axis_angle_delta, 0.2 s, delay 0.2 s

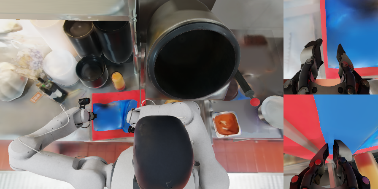R 369 100 19, 35 9 -93, 17 97 15, 9. L 331 385 39, 22 -6 -97, 12 -99 9, 28. Camera 74 49 1256, 33 0 -94, 2 -100 1

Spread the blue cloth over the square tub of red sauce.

right position: 0.0 0.0 0.0; gripper: 0.0
left position: -0.3 -0.4 -1.2; rotation: -0.15 0.53 0.83 0.8; gripper: 2.8
